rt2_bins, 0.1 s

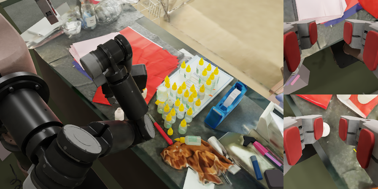R 351 -117 102, 17 28 -94, 85 -52 0, 34. L 339 339 245, 19 -25 -95, -40 -90 16, 52. Camera -62 -719 986, 42 50 -76, 76 -64 0

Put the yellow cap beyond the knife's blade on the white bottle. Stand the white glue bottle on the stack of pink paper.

0 136 124 122 123 132 118 169 128 128 128 128 128 128 131
